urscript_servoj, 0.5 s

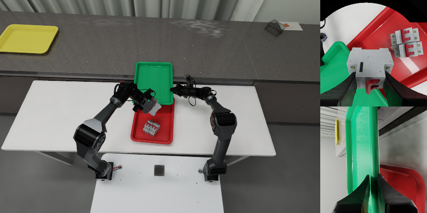R joints 5 119 -79 83 51 -33, 470 -84 119, 38 81 -44, 0 -48 -88, 11. L joints -28 98 -84 -23 66 112, 323 55 184, 15 -43 -89, -67 62 -41, 43. Camera -140 9 1001, 48 -1 -87, 1 -100 2
servoj([0.0854, 2.0780, -1.3734, 1.4409, 0.8899, -0.5828]) # right
rq_move(228) # right
servoj([-0.4809, 1.7107, -1.4684, -0.4008, 1.1480, 1.9548]) # left
rq_move(145) # left

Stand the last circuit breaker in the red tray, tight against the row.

servoj([0.0807, 2.0775, -1.3725, 1.4393, 0.8900, -0.5816]) # right
rq_move(255) # right
servoj([-0.6374, 1.6432, -1.3720, -0.0309, 1.1437, 1.8567]) # left
rq_move(255) # left
